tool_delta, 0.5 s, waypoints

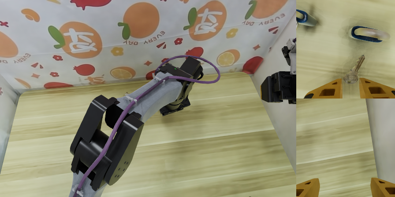R 326 447 302, 2 91 41, 100 0 -4, 54. L 71 653 383, -3 96 28, 95 -7 32, 15. Camera 695, 0 84 54, 100 0 0

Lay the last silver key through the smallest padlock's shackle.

R500500500500500500501 L503499503500500499496
